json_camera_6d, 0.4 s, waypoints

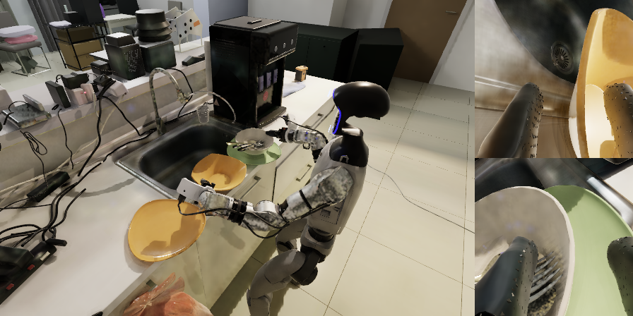R 154 -109 1142, -64 -16 75, 74 12 66, 36. L -130 101 902, -33 -20 92, 43 -90 -5, 35. Camera 683, 0 -80 -61
{"right": {"position": [0.154, -0.109, 1.142], "rotation": [0.193, -0.980, -0.041, 0.741, 0.118, 0.661], "gripper": 0.036}, "left": {"position": [-0.130, 0.101, 0.902], "rotation": [-0.843, -0.379, -0.381, 0.428, -0.903, -0.049], "gripper": 0.035}}

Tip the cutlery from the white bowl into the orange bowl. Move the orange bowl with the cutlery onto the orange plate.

{"right": {"position": [0.141, -0.098, 1.154], "rotation": [0.201, -0.979, -0.021, 0.800, 0.151, 0.580], "gripper": 0.035}, "left": {"position": [-0.130, 0.098, 0.919], "rotation": [-0.840, -0.390, -0.377, 0.435, -0.900, -0.040], "gripper": 0.033}}
